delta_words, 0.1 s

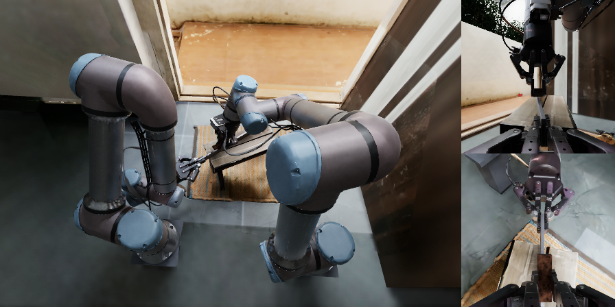R -29 897 522, -28 94 -18, -57 -1 82, 19. L -107 935 467, 85 0 53, 53 0 -85, 7. Camera 1153, 1 88 47, 100 -1 0

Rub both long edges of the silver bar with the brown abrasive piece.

R left 73 near 52 tipnear 4 tipleft 5 close 19 L right 0 tipaway 0 close 7
